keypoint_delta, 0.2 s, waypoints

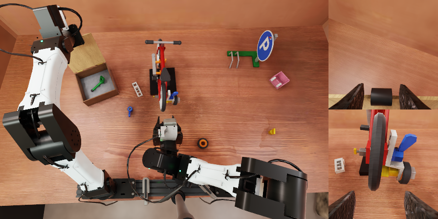R -8 665 183, -7 26 96, 100 3 6, 50. L -368 561 483, -30 63 71, 92 0 39, 38. Camera 786, -2 95 32, 100 2 0

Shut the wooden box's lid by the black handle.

R500500500495500500504501500 L500500500476500490524500510
